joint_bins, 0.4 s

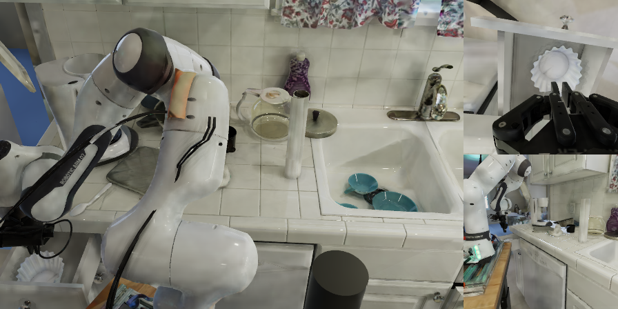R joints 19 46 60 -132 -74 138 101, 50 509 178, 5 9 -99, -57 82 4, 12. Camera -381 -305 1095, 69 37 -62, 48 -88 0

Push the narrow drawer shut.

129 127 127 128 129 129 128 36
